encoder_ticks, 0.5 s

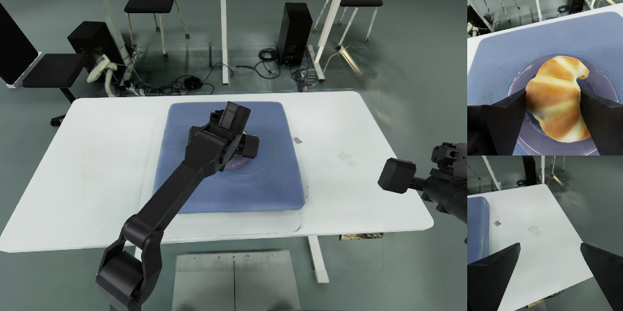R joints -29 72 85 -52 -10 -8, 317 -393 213, 76 -23 -61, -29 -96 0, 80. L joints -31 119 117 -46 -22 -13, 504 24 105, 72 0 -69, -12 -99 -12, 56. Camera 87 12 617, 57 -2 -82, -3 -100 1
1719,2865,3017,1457,1936,1961,80,1698,3406,3379,1526,1802,1905,56

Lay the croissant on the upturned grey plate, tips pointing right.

1719,2865,3017,1457,1936,1961,80,1696,3406,3415,1497,1797,1906,80
